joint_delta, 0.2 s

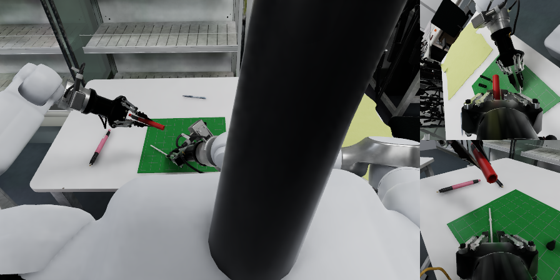R joints -6 63 -54 101 71 -29 25, 497 170 12, 50 64 -59, 79 -62 0, 17. L joints 19 -28 5 -89 -14 -31 71, 509 210 144, 20 -75 -63, -64 39 -66, 15. Camera -102 29 688, 70 1 -71, -2 -100 -3

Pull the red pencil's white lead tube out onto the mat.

R500500500500500500500501 L500500500500500500500485
